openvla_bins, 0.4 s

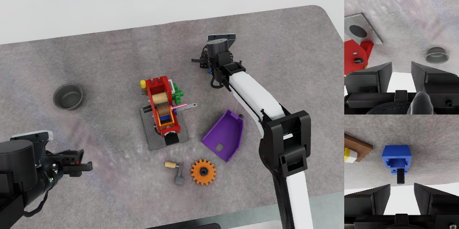R 156 -217 842, 5 -46 89, -100 -8 2, 38. L -238 94 546, 13 -23 96, -99 3 14, 30. Camera 748, 0 -39 -92

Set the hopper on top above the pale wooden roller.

127 123 137 128 128 128 106 128 128 128 128 128 128 86
